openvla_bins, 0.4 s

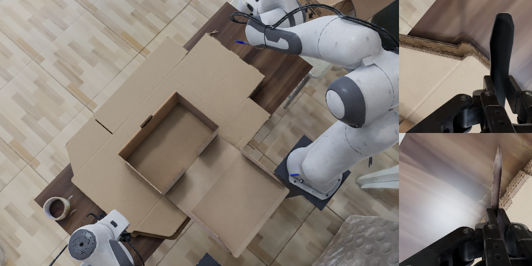R 231 -351 1325, -1 25 97, -11 96 -25, 7. L -280 345 1134, -1 25 97, -100 4 -2, 18. Camera 1375, 0 -24 -97

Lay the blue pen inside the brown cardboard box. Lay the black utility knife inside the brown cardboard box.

128 128 128 129 130 128 0 129 128 128 128 128 128 0
